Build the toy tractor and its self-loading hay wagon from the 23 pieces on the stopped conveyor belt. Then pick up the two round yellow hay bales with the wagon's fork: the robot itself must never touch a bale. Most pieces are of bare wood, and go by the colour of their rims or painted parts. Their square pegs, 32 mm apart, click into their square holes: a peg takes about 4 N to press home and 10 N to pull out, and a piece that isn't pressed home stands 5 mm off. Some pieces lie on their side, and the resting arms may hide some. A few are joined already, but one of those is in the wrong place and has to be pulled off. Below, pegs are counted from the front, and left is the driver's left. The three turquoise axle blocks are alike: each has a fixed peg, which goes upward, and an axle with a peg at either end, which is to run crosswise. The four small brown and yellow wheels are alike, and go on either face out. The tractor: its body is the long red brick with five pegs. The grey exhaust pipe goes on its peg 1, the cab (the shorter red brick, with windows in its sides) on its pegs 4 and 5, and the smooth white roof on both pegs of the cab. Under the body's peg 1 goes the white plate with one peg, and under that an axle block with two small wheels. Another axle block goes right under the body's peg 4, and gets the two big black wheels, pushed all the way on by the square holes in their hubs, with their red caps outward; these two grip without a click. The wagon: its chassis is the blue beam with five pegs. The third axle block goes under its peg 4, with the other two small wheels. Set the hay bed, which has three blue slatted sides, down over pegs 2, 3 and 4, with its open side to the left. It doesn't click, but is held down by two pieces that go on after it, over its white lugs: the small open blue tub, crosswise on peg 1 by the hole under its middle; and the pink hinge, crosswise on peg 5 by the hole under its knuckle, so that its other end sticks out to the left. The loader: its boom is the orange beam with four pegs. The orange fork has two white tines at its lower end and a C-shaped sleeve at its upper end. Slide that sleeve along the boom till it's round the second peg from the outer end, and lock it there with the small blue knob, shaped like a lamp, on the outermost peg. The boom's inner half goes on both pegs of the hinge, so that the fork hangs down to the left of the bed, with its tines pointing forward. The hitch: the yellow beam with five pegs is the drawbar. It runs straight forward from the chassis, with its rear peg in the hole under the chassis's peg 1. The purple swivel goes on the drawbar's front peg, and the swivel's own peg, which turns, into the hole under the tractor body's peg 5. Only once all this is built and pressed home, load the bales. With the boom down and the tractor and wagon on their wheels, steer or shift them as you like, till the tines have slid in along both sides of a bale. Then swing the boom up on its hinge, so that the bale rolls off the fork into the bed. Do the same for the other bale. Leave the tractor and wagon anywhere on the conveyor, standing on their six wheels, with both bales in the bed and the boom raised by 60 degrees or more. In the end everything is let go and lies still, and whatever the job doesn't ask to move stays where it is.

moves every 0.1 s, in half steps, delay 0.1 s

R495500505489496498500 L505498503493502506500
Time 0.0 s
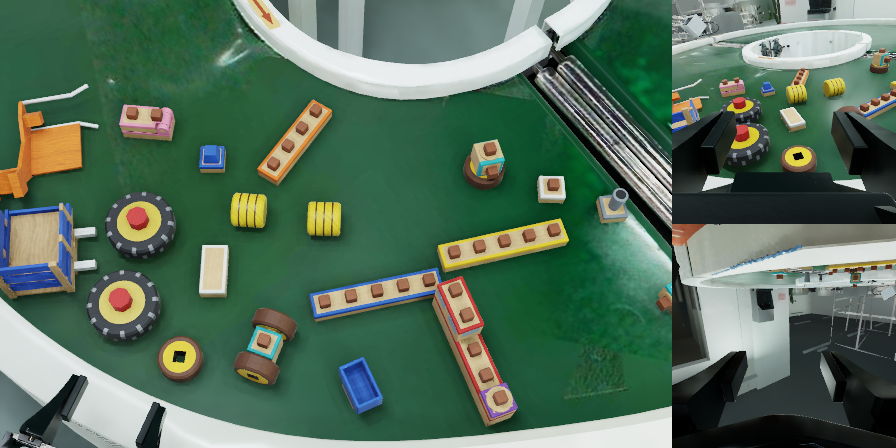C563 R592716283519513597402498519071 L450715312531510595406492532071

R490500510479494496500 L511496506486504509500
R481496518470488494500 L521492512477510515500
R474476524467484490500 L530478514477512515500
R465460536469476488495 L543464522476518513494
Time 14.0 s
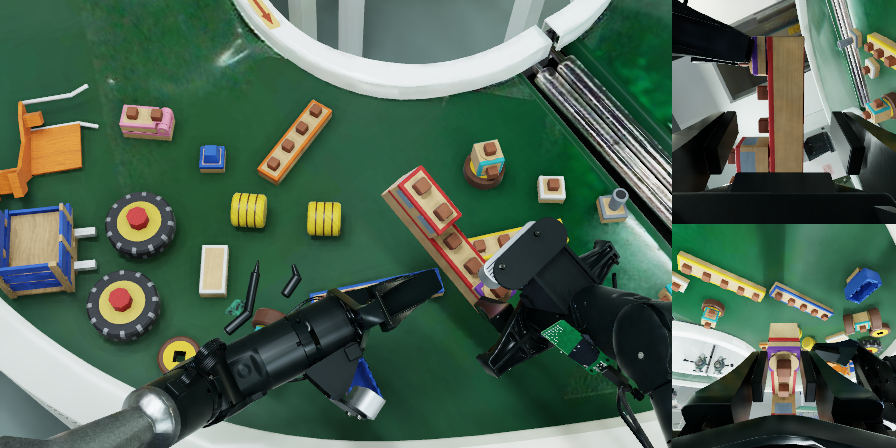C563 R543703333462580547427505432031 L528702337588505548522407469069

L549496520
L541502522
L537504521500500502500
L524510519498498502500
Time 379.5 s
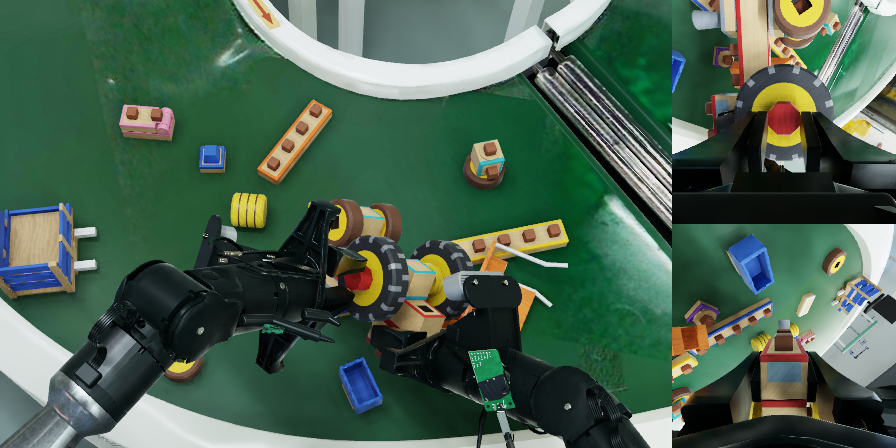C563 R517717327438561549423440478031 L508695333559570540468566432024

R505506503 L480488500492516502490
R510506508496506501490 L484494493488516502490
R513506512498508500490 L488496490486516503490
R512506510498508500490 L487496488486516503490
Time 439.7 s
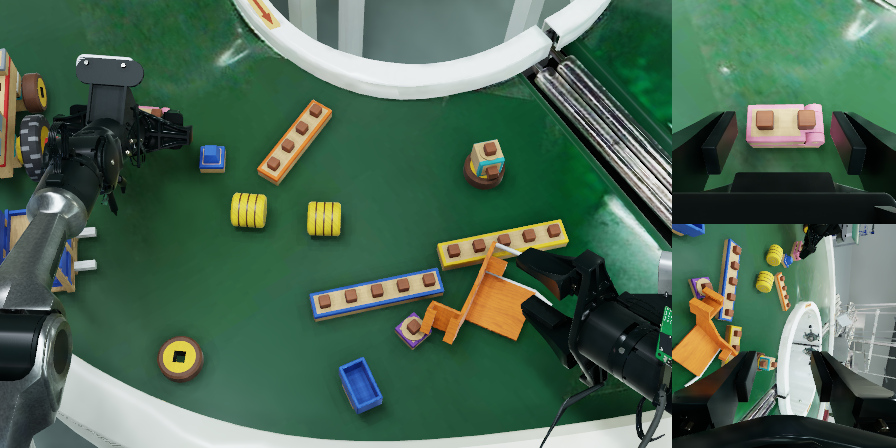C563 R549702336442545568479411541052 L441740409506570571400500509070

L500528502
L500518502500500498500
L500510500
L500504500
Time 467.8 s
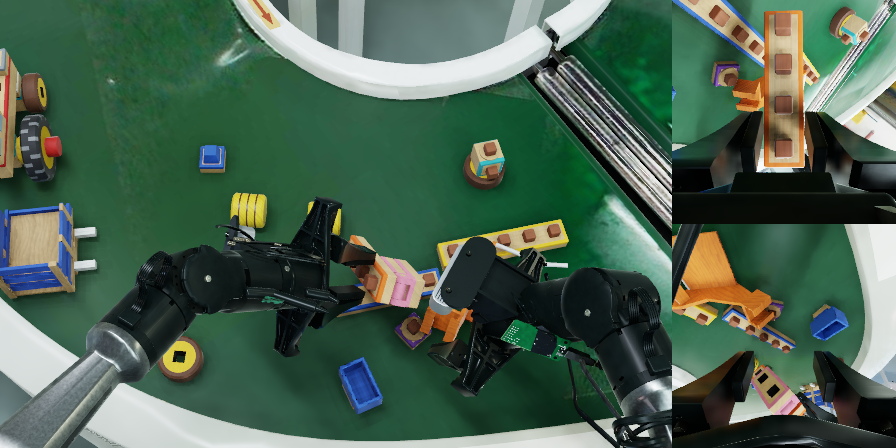C563 R533722329456587521447494415057 L511715343568566533472565429031

R513536501474566485500 L452504553563518536490
R515532505478566484505 L452502553561520538490
R516528509484568483500 L452498553561520540490
R517524513489568484500 L452496553562520542490
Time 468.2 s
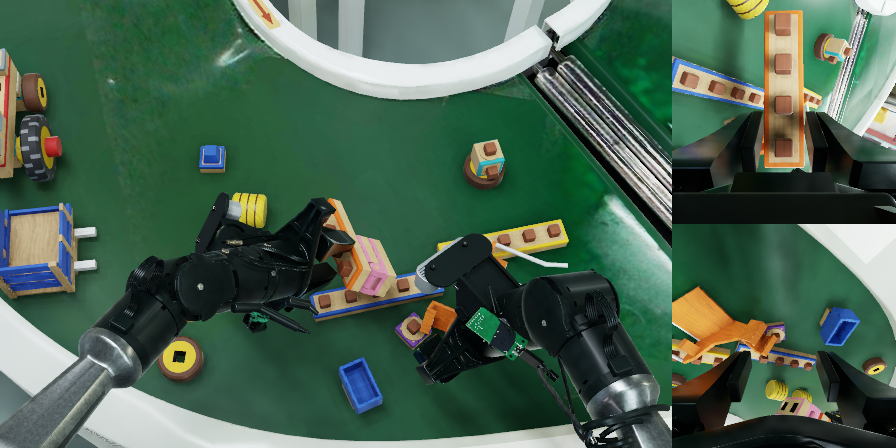C563 R533727328470593519420486442063 L505717349560566545453575454031

R515520515493568485500 L452492553562520544490
R517516521499568486500 L452490553561520547490
R515512523503568485500 L453486550561520547490
R514506528509568486500 L453482550561520549490
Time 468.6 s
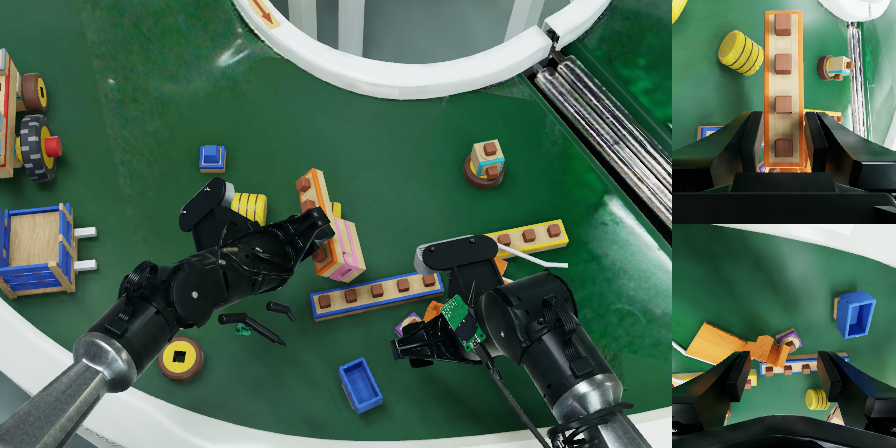C563 R533730328484596521403489478064 L498719355552565555433571480031

R515500532514566487500 L455480550562522551490
R513496534518562490500 L457474548562522551490
R514490536521558492500 L458472545562522553490
R512488536521548492500 L460468543560522553490
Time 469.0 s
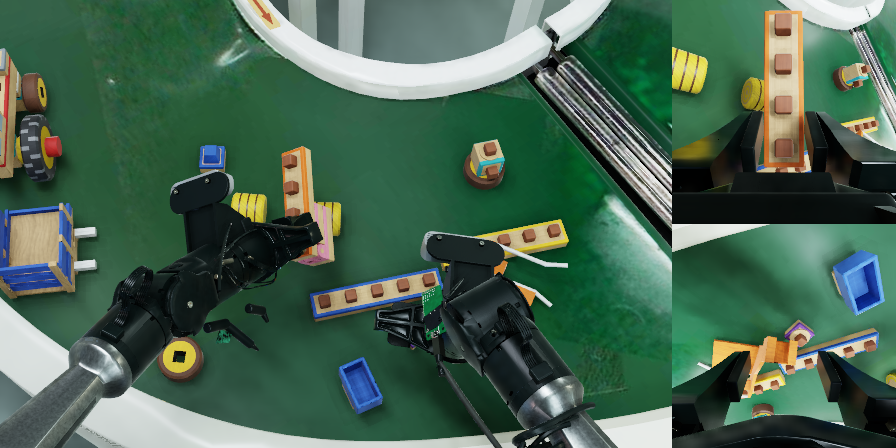C563 R533732331497596527402492516064 L491720360545561565417555506031

R512486536521540492500 L462464543560522553490
R513486532519530492500 L463460540560522555490
R514484530519522492500 L467458539560522555490
R517484525516510490500 L471454537560522555490
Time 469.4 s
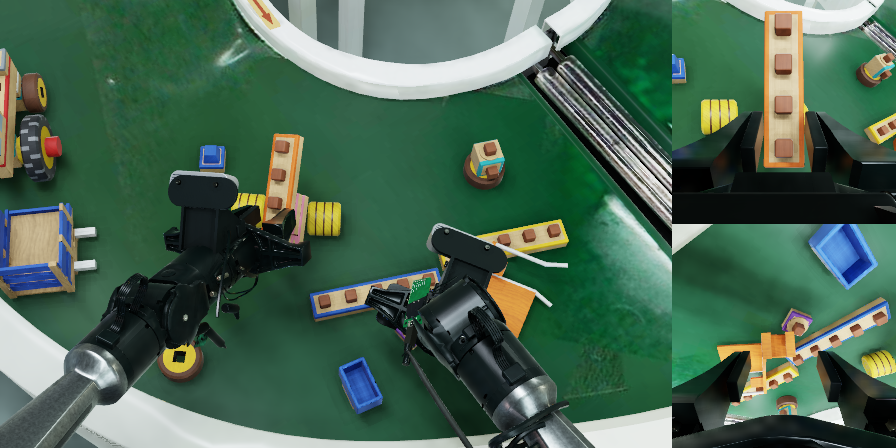C563 R531732333503595531408490538064 L486720364539557573408528527031

R519484523514502489500 L474450534560522555490
R519486521514498487500 L477448529560522555490
R519486521512498487500 L479446527560520553490
R519486521512498487500 L482444524558520553490
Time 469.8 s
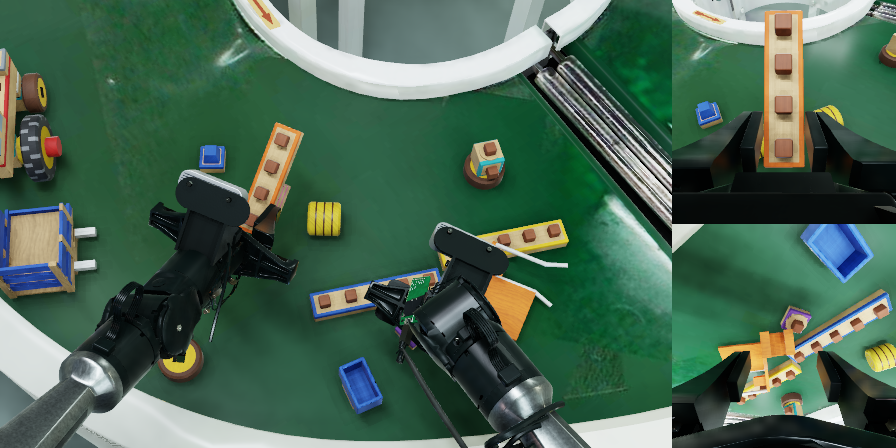C563 R531732334504595532410490542064 L481718366535550579409495542031

R519486521512496489500 L486442521558520551490
R518488517510496490500 L490442519552518546490
R513490514509498492500 L493442516550516543490
R508492511507498494500 L497444513547514537490
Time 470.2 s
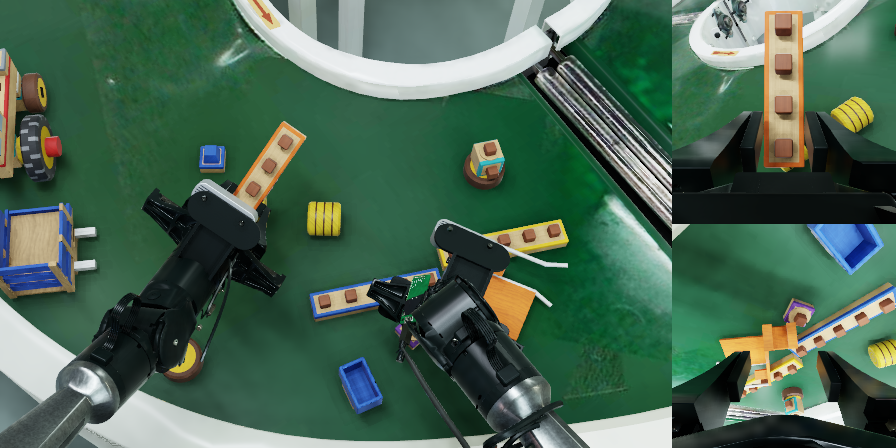C563 R533731335508593535409492541064 L479716367532543584419466548030

R503494505 L499444513544514534490
R499496504 L502448512535510523490
L505450513530508514490
L505452513526506507490
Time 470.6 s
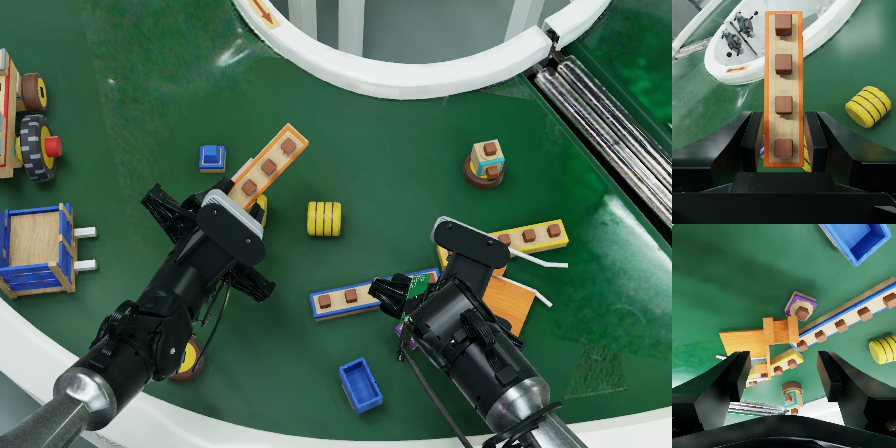C563 R533730336509593537409493540064 L478715367531539587428451548030

L505454513524504505490
L505454513523504503490
L503454514523502503490
L504458511521502502490
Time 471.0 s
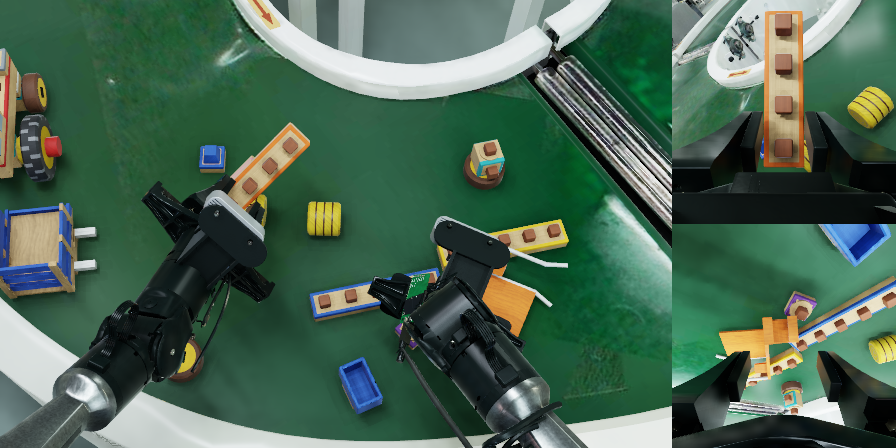C563 R533730337509592537409493540064 L478714367532537587430448548030

L502468510515502501490
L503480505508502500490
L503490504
L501492504
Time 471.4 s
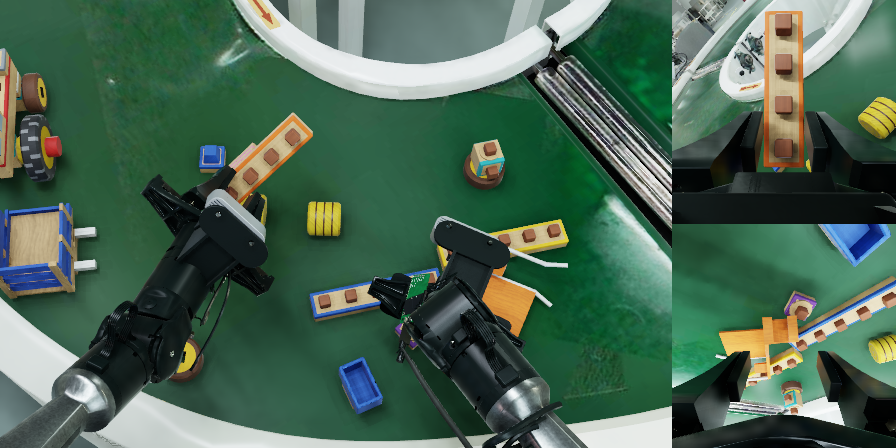C563 R533730337509592537409493540064 L478710368533532589431443546030

L501494504
L500496502
hold
hold
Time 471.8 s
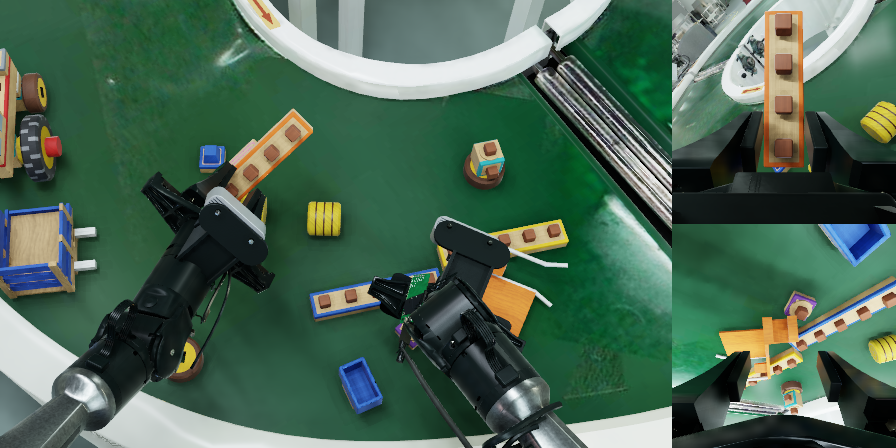C563 R533730337509592537409493540064 L479709369533531589431444545030

hold
R503510505493502497500
R508520511487504495500
R510534508484504493500
R515546501482502491500
R512548498482502491500
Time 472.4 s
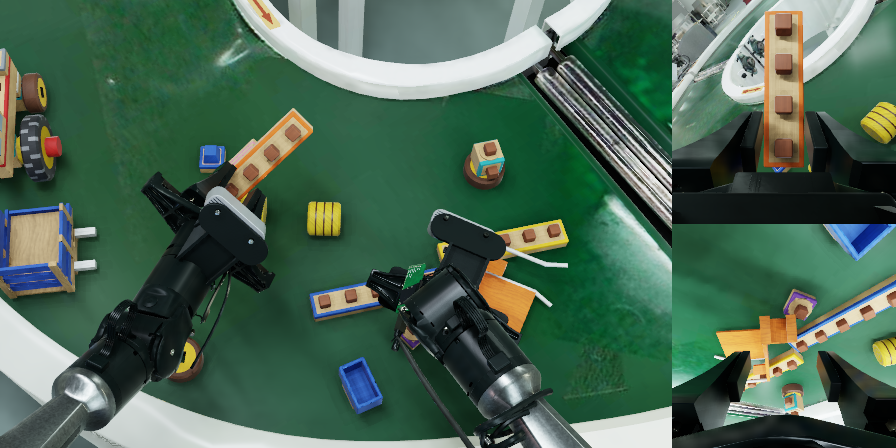C563 R534733338511593534409496541064 L479709369533531589431444545030

R509542496482502493500
R505532495487500495500
R501526494489498496500
R501518494491498498500
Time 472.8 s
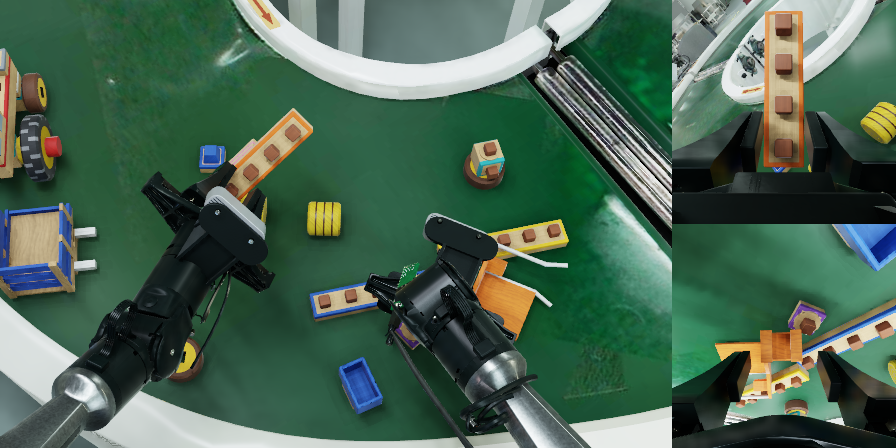C563 R534739339514595528409501542064 L479709369533531589431444545030

R501510494494498499500
R503506493
R503506493
R503504493496500499460
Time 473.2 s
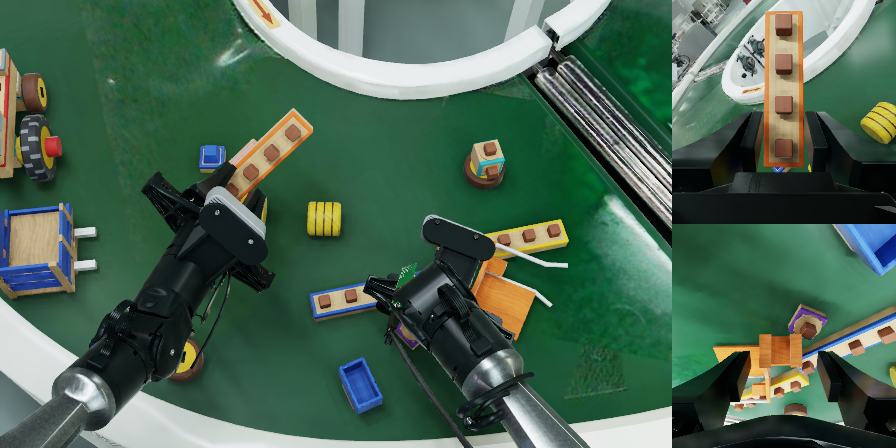C563 R534740339514595527409502541064 L479709369533531589431444545030

R503504493496500499460
R503504493496500499460
R503504493496500499461
R503504495496500499461
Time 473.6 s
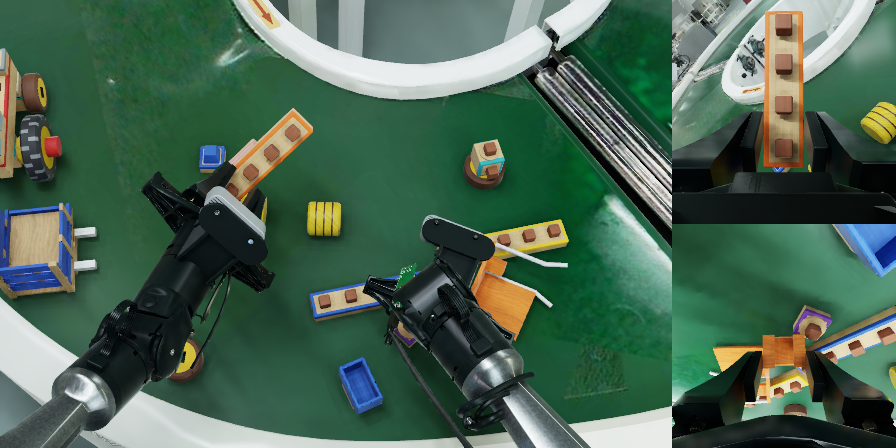C563 R534740338514595527409502540041 L479709369533531589431444545030

R501504496498502498461
R505486495502502502490
R511470494505504503490
R511460496509504504490
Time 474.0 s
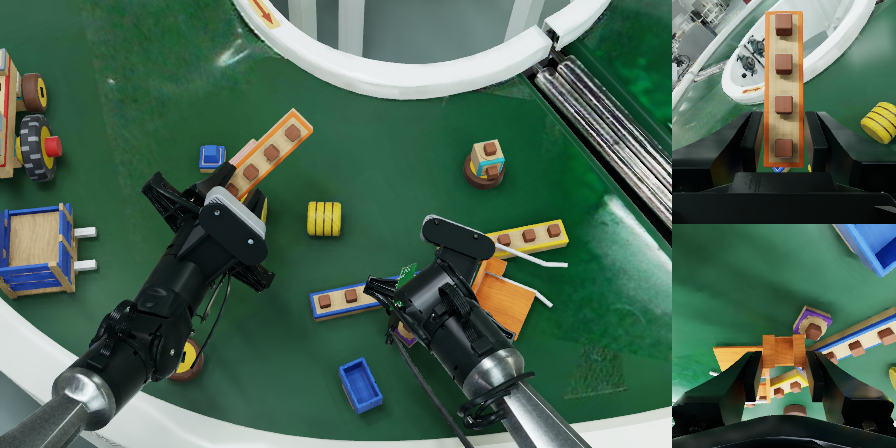C563 R534739338514595527409502540041 L479709369533531589431444545031

R508452500513504505490
R501458504513502505490
R493468507513500505490
R494478509511498504490
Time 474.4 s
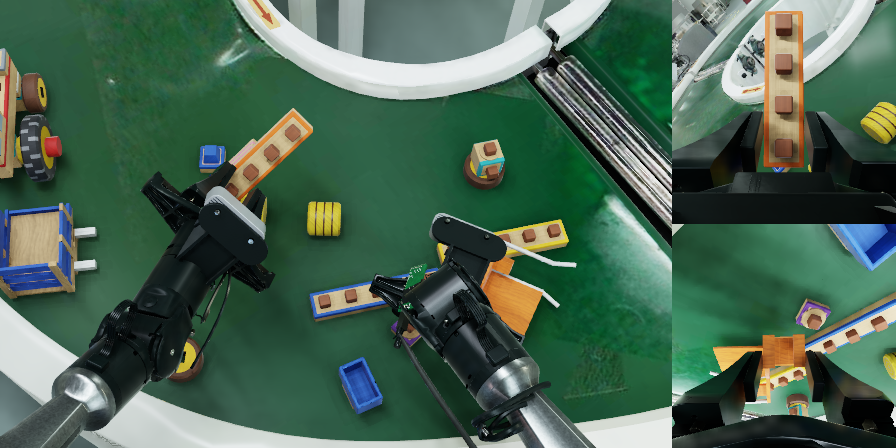C563 R535734337512595529409499542041 L479709369533531589431444545031

R494486509509498502490
R496490509506498501490
R496490509506498501490
R495490507506498501490
R495490507506498501490
R495490507506498501490
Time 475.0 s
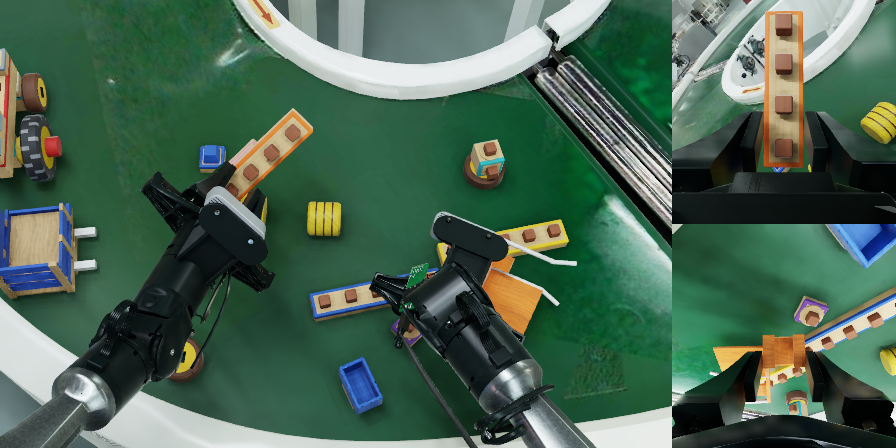C563 R534733337512595530409498541041 L479709369533531589431444545031

R497492507
R499494504
hold
hold
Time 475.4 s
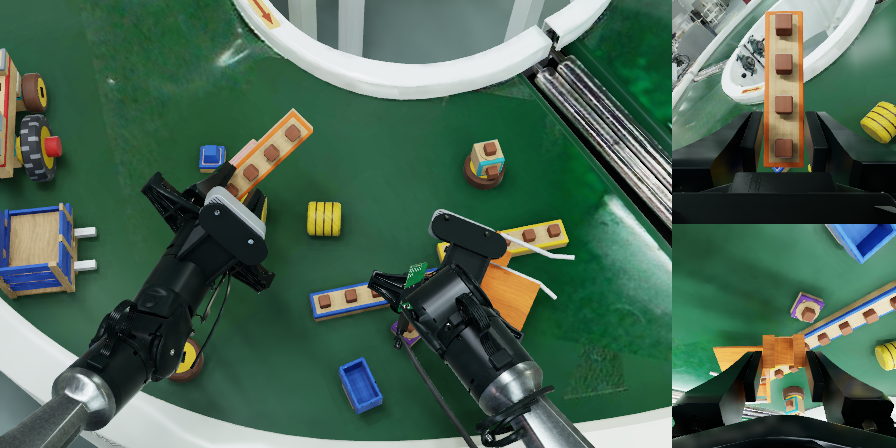C563 R534732338511594533409497540041 L479709369533531589431444545031

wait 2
R496490509503506514490 L517500492503506504490
R490480520505510525490 L534500485506512509490
R486464533508516539490 L554500475509520512490
R484450542510518549490 L565500468510524516490
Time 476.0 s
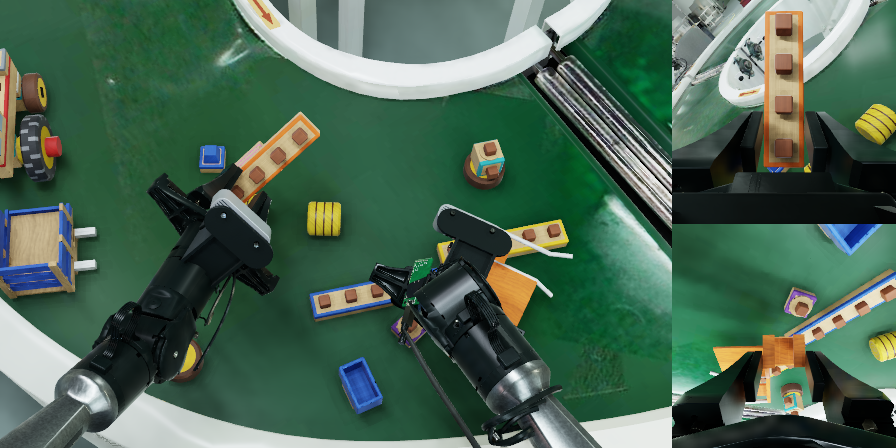C563 R533730339505594534410489543041 L481709367535531588433443547031

R482430553516520556490 L570500463512526518490
R482414561521522561490 L572502461514528518490
R487400564523522563490 L569502459516526517490
R491392565525522562490 L567504458514526518490
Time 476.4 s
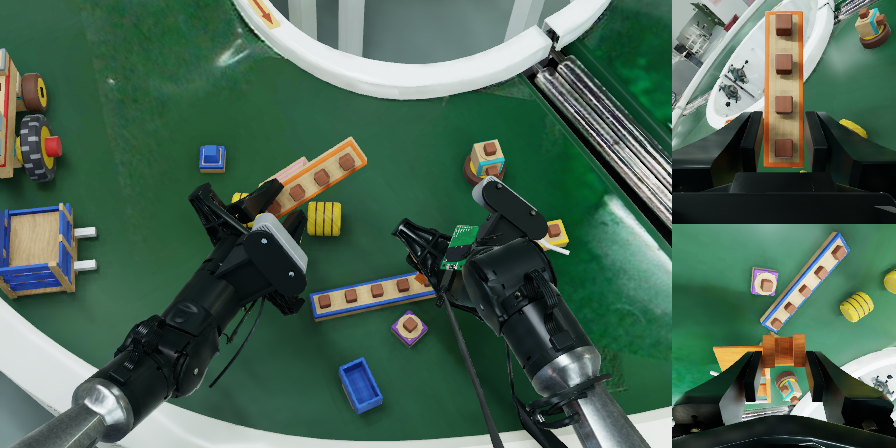C563 R532722347485590541423463553041 L493708362545529584445435552031

R495390562526520556490 L559508459513524516490
R498392558527518552490 L552510463511522514490
R498400551525514544490 L544510466511520512490
R499408545524512538490 L540510467510518510490
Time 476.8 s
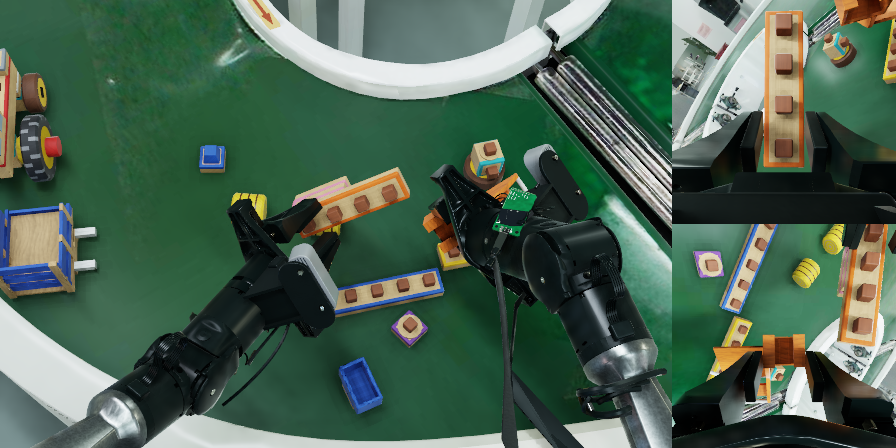C563 R534709355470580552443441557041 L502708356554528580456428555031

R495430534520508527490 L526510478506512509490
R491448524516504519490 L514510489503506505490
R490458519513500514490 L505510495
R489462517511500514490 L504510497
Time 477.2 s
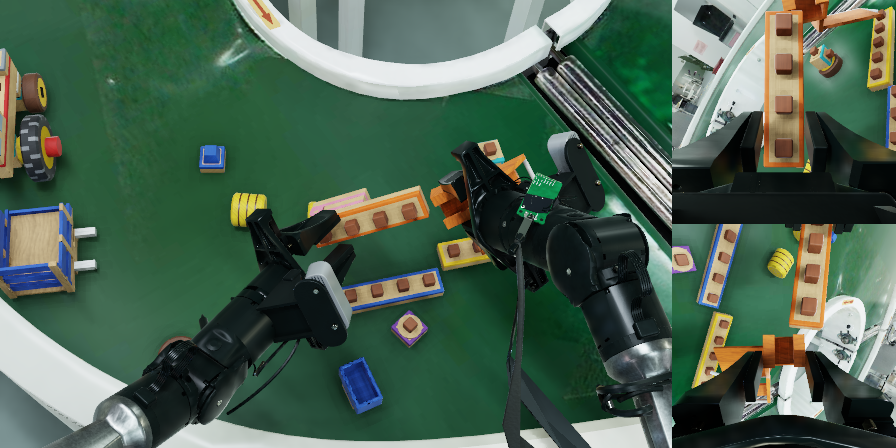C563 R535704358465575557451434557041 L506708353558527577462425555031

R489464517511500512490 L504510497
R489464515511500512490 L504510497
R490472512510500508490 L502508498
R494482509507500507490 L502506498
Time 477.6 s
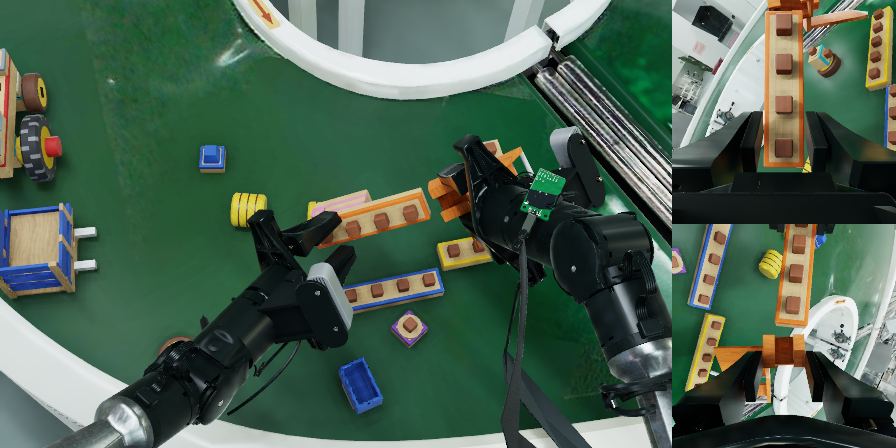C563 R534701359463572559454431555041 L506709353558528577463425555031

R497490505
R500494502
hold
hold
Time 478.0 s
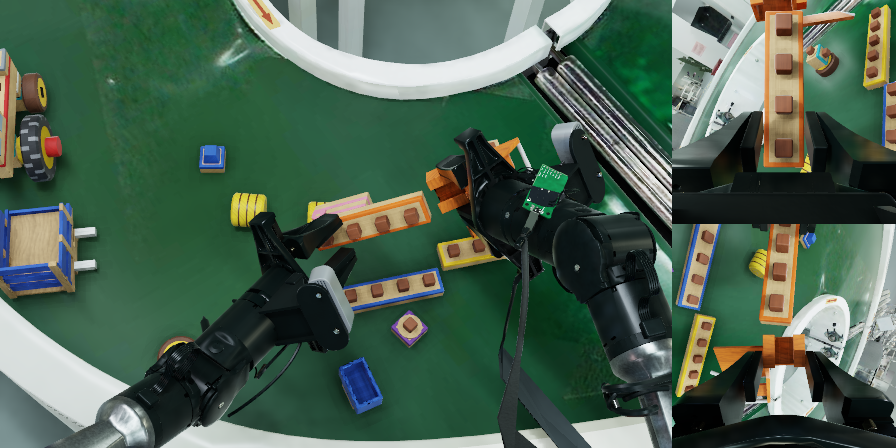C563 R533699360461569561455428553041 L506709352558528577463425555031

hold
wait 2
R491508496502502502490
R482512493505504503490 L498500502
R478512494 L500498500
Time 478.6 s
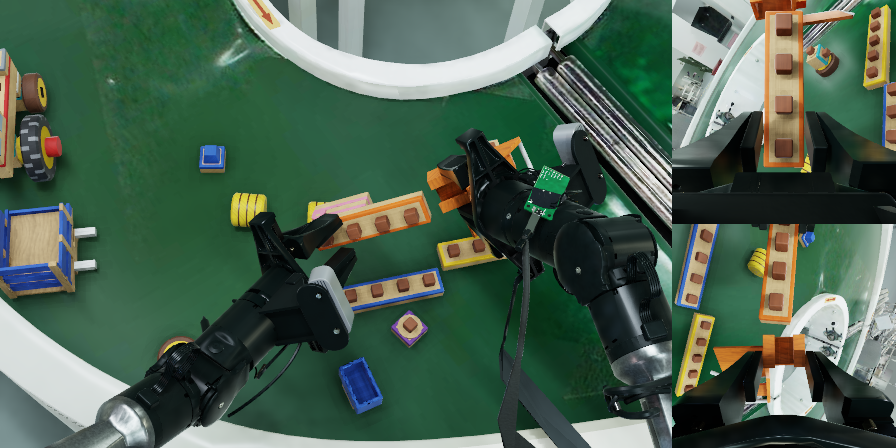C563 R533699360461568562456427553041 L506709352558528577463425555031

R476512495
R482510491 L500496502
R488510490498500498490 L500496502
R490512482 L499494504502498498490
